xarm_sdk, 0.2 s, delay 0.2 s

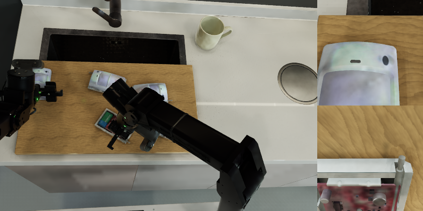R 289 -7 47, 15 23 -96, -85 53 0, 12. L 427 239 33, 71 -1 -71, -1 -100 0, 59. Camera -5 -6 862, 40 -14 -91, -5 -99 12
right.set_servo_cartesian([288.9, -6.8, 46.7, -179.8, 15.7, -122.2])
right.set_gripper_position(113)
left.set_servo_cartesian([426.7, 239.1, 32.7, -179.7, -45.1, -1.0])
left.set_gripper_position(576)

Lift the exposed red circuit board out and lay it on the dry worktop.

right.set_servo_cartesian([288.4, -7.8, 94.4, -179.8, 15.2, -122.1])
right.set_gripper_position(0)
left.set_servo_cartesian([426.6, 239.1, 32.8, -179.8, -45.1, -0.9])
left.set_gripper_position(429)
